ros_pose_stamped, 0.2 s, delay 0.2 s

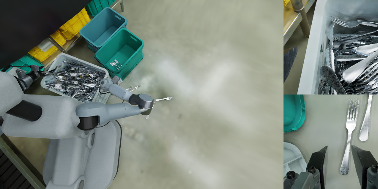R 340 -246 179, 26 -16 -95, -68 -73 -6, 30. L 415 339 374, 78 -20 -60, -24 -97 1, 101. Camera -36 -482 1365, 25 1 -97, 5 -100 0
right_pose: {position: {x: 0.3400, y: -0.2464, z: 0.1793}, orientation: {x: 0.917, y: -0.368, z: 0.152, w: 0.028}}
right_gripper: {position: 0.0298}
left_pose: {position: {x: 0.4148, y: 0.3392, z: 0.3739}, orientation: {x: 0.888, y: -0.107, z: 0.444, w: 0.060}}
left_gripper: {position: 0.1014}

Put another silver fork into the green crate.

right_pose: {position: {x: 0.3224, y: -0.2523, z: 0.0873}, orientation: {x: 0.890, y: -0.436, z: 0.123, w: 0.053}}
right_gripper: {position: 0.0304}
